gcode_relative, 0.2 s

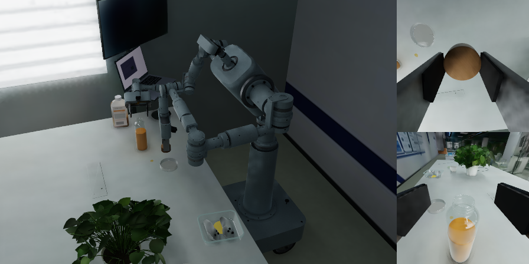R 610 -345 232, 17 97 -19, 99 -16 6, 88. L 565 65 277, 0 0 -100, 17 98 0, 48. Base. Head 0 60. Camera 923 1515 1373, -28 -78 -56, -94 34 0

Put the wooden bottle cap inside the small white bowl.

T1 G91 G1 X-4.7 Y-27.4 Z-34.4 A1.0 B2.3 C-3.9 S87.8
T2 G91 G1 X0.0 Y0.0 Z0.0 A0.0 B0.0 C0.0 S3.0
